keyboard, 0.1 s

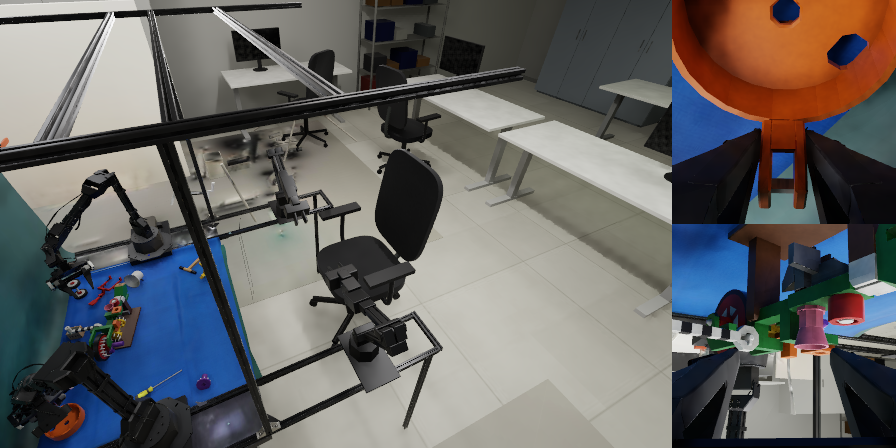R -973 1007 821, 59 67 -45, 59 2 80, 49. L -915 1131 447, -21 97 15, -56 0 -83, 21. Camera 1182, 0 63 77, 100 0 0

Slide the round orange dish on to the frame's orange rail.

L> d3 r7 w3 l1 x21
